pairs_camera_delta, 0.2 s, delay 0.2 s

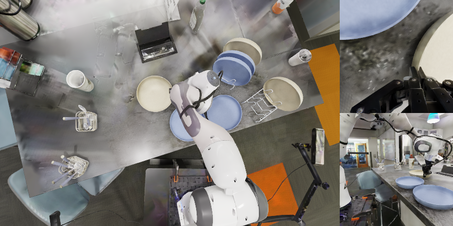R 19 -107 973, -46 10 88, -89 -4 -46, 6. Camera 988, 6 -9 -99

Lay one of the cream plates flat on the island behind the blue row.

position x=+6 y=-11 z=-4 rotation rx=+0.7 ry=-0.4 rz=+1.0 grip=-6
